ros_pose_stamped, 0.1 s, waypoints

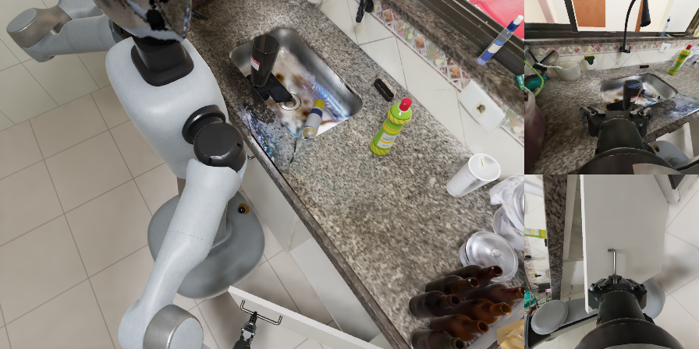R -97 -494 -118, 59 45 -67, -54 -39 -75, 10. L 292 468 196, 74 -31 -60, -35 -93 4, 102. Camera -114 -562 999, 24 38 -89, 85 -53 0
right_pose: {position: {x: -0.0974, y: -0.4943, z: -0.1183}, orientation: {x: -0.815, y: 0.411, z: -0.179, w: 0.367}}
right_gripper: {position: 0.0100}
left_pose: {position: {x: 0.2919, y: 0.4679, z: 0.1965}, orientation: {x: 0.881, y: -0.152, z: 0.438, w: 0.098}}
left_gripper: {position: 0.1018}

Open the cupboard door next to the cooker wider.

right_pose: {position: {x: -0.0971, y: -0.4961, z: -0.1185}, orientation: {x: -0.814, y: 0.413, z: -0.184, w: 0.366}}
right_gripper: {position: 0.0358}
